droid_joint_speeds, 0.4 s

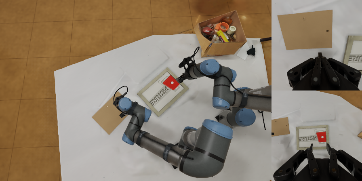R joints -44 -81 -111 -64 82 37, 448 -26 283, 26 7 -96, 13 -99 -4, 53. L joints -57 -96 -119 -55 92 20, 460 397 112, -1 3 -100, 21 -98 -3, 0. Camera 294 414 1265, 23 -13 -96, -53 -85 -1

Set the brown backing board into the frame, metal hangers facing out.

[0.13, -0.60, 0.34, 0.15, 0.15, 0.08, 0.40, 0.27, -0.21, 0.19, 0.04, 0.03, 0.24, 1.00]
